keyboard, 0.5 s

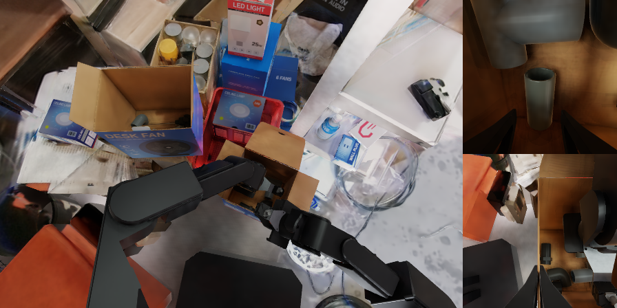R 70 669 26, -61 75 27, 42 2 91, 2. L 50 814 147, -2 99 12, -42 11 -90, 45. Camera 976, 0 96 28, 100 0 0

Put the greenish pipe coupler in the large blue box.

R> x2 L> f10 x4
